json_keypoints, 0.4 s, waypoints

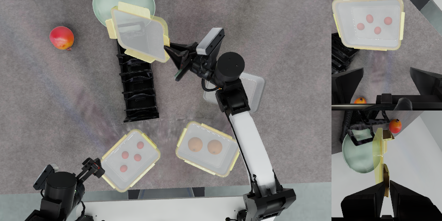R 593 -29 216, 54 82 -21, -62 55 55, 8. L 248 223 176, 23 -7 -97, -65 73 -21, 92. Camera 447 -16 856, -4 0 -100, -3 -100 0
{"right": {"points": [528.1, -127.1, 240.3, 601.7, -36.9, 207.7, 584.1, -21.3, 223.4]}, "left": {"points": [220.4, 230.8, 292.2, 211.8, 263.7, 164.2, 284.5, 181.5, 187.3]}}

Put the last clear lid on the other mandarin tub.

{"right": {"points": [488.6, -188.1, 319.6, 554.6, -95.6, 279.6, 544.7, -84.8, 293.3]}, "left": {"points": [220.6, 230.8, 292.4, 211.9, 263.8, 164.4, 284.6, 181.6, 187.4]}}
